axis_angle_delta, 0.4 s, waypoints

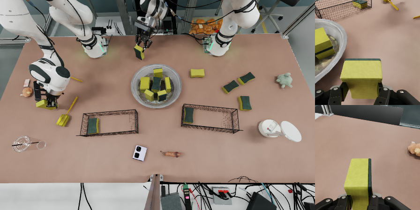R 515 -737 97, 28 -71 -65, -93 -38 2, 28. L 78 -121 116, 64 -42 -64, -56 -83 -2, 52. Camera 829 25 931, -34 -1 -94, 0 100 -1

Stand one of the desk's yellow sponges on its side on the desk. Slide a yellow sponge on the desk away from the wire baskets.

right position: 2.4 -4.6 -0.4; rotation: -0.71 -0.29 -0.64 13.8; gripper: 0.0
left position: -0.4 -2.3 -1.1; rotation: -0.86 -0.49 -0.16 2.2; gripper: 1.1
